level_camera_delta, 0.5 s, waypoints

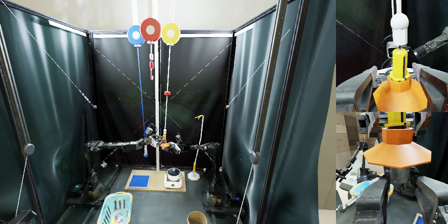R -29 649 1168, -84 -29 -47, -49 0 87, 29. L -37 562 1169, 85 -3 52, 52 1 -85, 56. Camera 1026, 0 28 96, 100 -1 0

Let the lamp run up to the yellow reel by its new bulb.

R501497500499501499471 L448500464500502500496
